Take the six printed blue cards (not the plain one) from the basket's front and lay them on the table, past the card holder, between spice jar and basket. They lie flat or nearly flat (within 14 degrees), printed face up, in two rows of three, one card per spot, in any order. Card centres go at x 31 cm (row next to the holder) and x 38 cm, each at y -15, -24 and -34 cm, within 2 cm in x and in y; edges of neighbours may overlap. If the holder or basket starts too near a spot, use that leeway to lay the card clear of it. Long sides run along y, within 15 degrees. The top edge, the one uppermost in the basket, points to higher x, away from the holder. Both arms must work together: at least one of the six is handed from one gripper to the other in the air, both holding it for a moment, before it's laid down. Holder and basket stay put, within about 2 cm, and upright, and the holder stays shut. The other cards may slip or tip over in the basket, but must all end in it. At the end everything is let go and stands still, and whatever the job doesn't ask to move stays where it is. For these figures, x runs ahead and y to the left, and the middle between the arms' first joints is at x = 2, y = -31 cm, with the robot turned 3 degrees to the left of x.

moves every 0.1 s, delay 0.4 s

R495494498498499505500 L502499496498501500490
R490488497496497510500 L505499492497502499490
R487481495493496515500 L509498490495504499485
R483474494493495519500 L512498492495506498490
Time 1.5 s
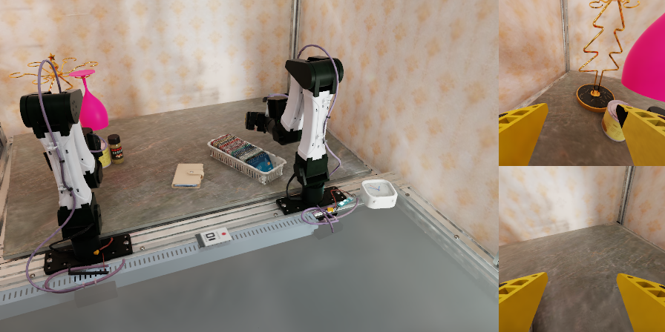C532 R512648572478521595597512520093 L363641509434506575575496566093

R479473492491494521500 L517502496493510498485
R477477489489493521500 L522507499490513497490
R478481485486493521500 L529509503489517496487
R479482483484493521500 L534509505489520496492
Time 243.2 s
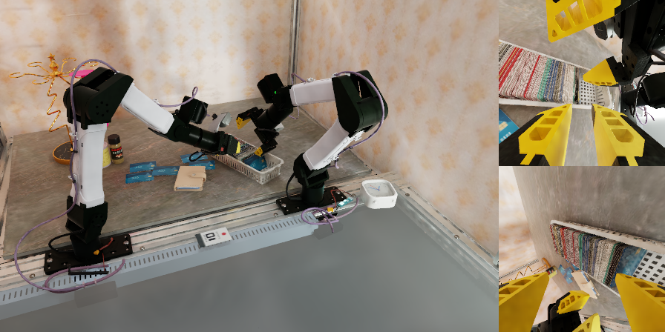C532 R499649533448577537557563448090 L489650520576551541563459434027

L512485522510494495500
L510483522510494495500
L508486521509495495500
L506490518508495496500
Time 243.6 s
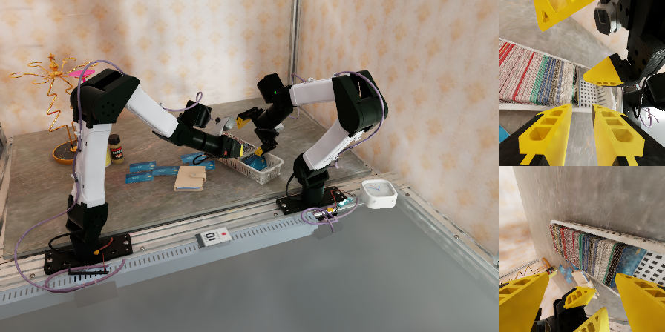C532 R499649533448577537557563448090 L492653520576551541563459434027

L505492517508496497500
L504493517507496498500
L504493517507496498500
L504493517507496498500
L505493516507496498500
L505493516507496497500
L504492516507496497500
L504489516508496497500
L504488516508496497500
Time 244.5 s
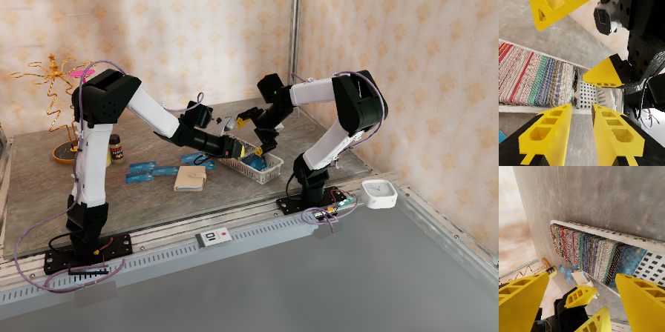C532 R499649533448577537557563448090 L492653521576551541563459434027

L505489516508496497500
L504489516508496497500
L505489516508496497500
L505489516508496497500
L505489516508496497500
L505488515508496497500
L505489515508496497500
L505489513507497497500
L505489512506498497500
L505490511506498497500
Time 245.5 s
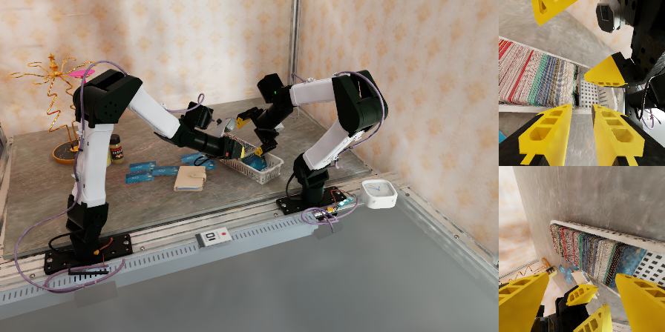C532 R499649533448577537557563448090 L492654521575551541564459434027

L505490511506498497500
L504490510506498497500
L504490510506498497500
L504490510505498497500
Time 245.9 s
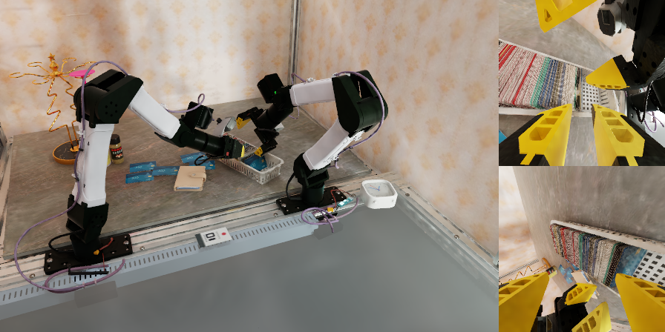C532 R499649533448577537557563448090 L492654522575551543564460435027

L504491510505498497500
L504491510505498497500
L504491510506498497500
L504491510506498497500
L504491510506498497500
L503492510505498498500
L503492509505498498500
L503492509505498498500
R500509499496500498500 L503492509505498498500
R501518499492500495500 L503492509505498498500
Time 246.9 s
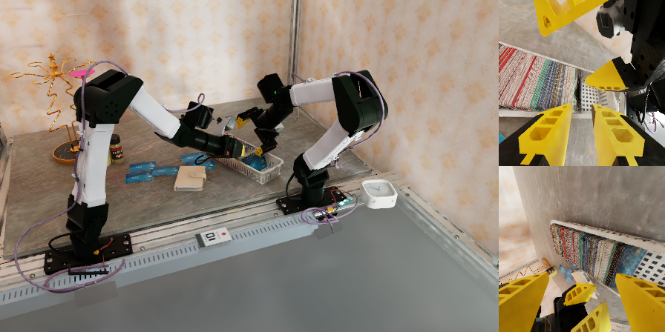C532 R499649533448577537557563448090 L493653522575550543564460434027

R501525498490500494500 L503492509505498498500
R502524497491500494500 L503492509505498498500
R502516497494500496500 L503494507504499498500
R502514497495500496500 L502495504
R502514497495500496500 L501497502
R502513497495500496500 L501498502
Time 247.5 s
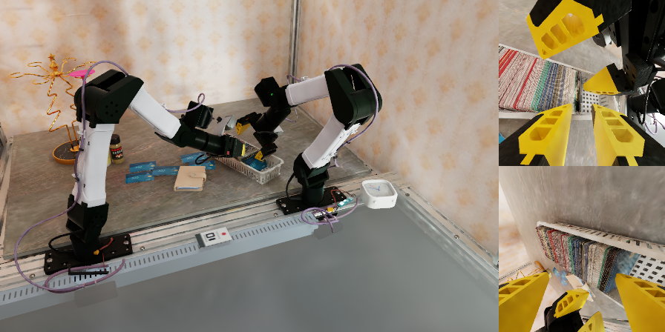C532 R499654533452582530561556443090 L493653523575549544564461434027

R502511497495500497500 L501498502
R502511496496500497500 L501498502
R503514496495500497500 L501498502
R503516495495500497500 L501498502
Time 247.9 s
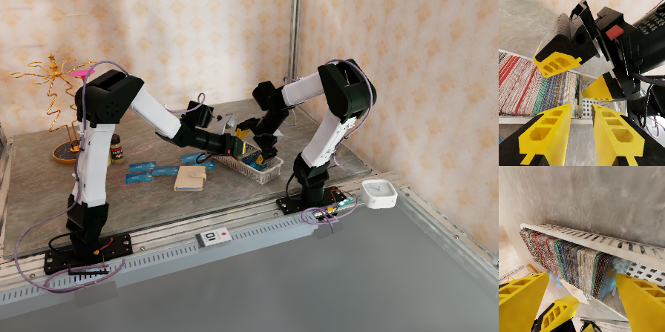C532 R500659532455586526563550440090 L493652524575547546564461434027

R503514495495500497500 L501499502
R503512495497500498500 L501499501
R503510496497500498500
R503511496497500498500
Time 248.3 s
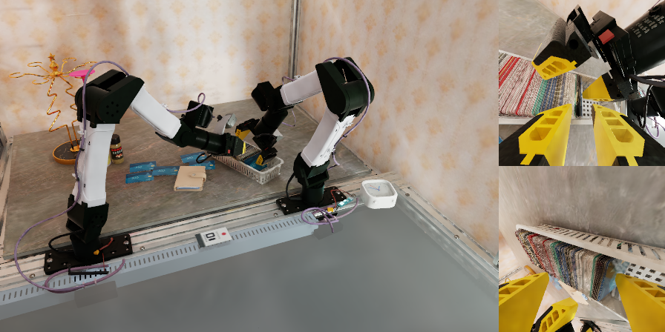C532 R500659533456587524563548440090 L493652524576547546564461434027

R503513495496500498500
R503512495497500498500
R503512495497500498500
R503513495497500498500
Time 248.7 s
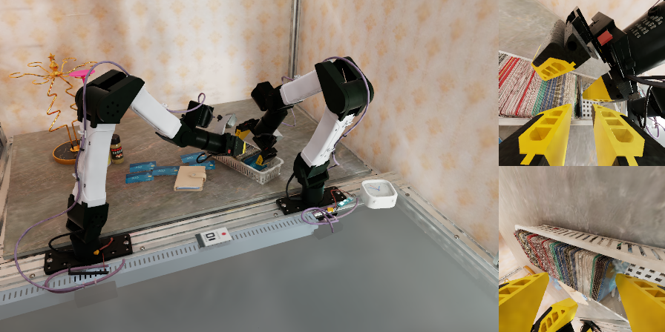C532 R500659533457587524563548439090 L493652524576547546564461434027

R504513495497500498500
R504513495497500498500
R503513495497500498500
R503513495497500498500
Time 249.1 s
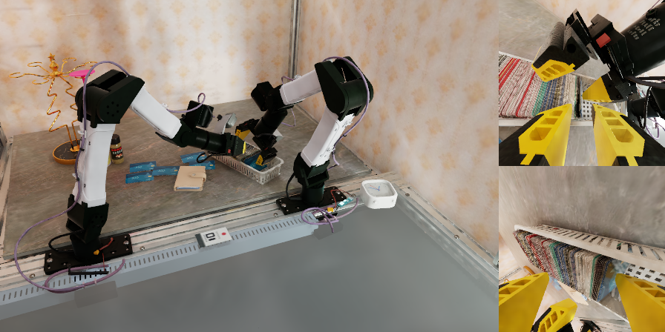C532 R500660533457587523563547439090 L493651524576546546564462433027

R503513495497500498500
R504513495497500498500
R503513495497500498500
R505513493496500497500
R507513490496500497500
R507513490496500497500
R507516490495500497500
R507518489494500496500
R507518490494500496500
R506518491495500496500
R505515493495500497500
R504512495496500498500
R504512495497500498500
R503512494497500498500
R503512494497500498500
R504512494497500498500
R504512495497500498500
R504512495496500498500
R504512494497500498500
R503512494497500498500
R503512494497500498500
R504512494497500498500
R504512495496500498500
R504513495496500498500
R504512494497500498500
R503512494497500498500
R503512494497500498500
R504512494497500498500
R504512495497500498500
R504512495497500498500
R504512494497500498500
R503512494497500498500
R503512494497500498500
R504512495497500498500
R504512495497500498500
R504512495497500498500
R504512494497500498500
R504512494497500498500
R503512494497500498500
R504501494500500500500
R504490494504500502500
R505489494504500502500
R505492492503500502500
R507506490497500498500
R507516489494500496500
R507517489493500496500
R507520489492500495500
